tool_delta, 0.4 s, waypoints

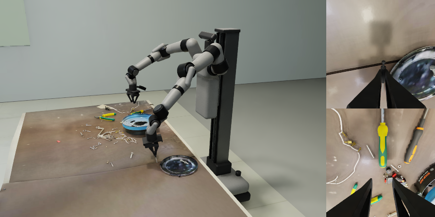R -224 716 2117, -2 100 0, 64 1 -77, 33. L -45 773 1422, 14 98 10, 98 -16 14, 6. Camera 825, 0 34 94, 100 0 0

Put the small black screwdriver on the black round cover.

R500500500500500500502 L446609541512488475494
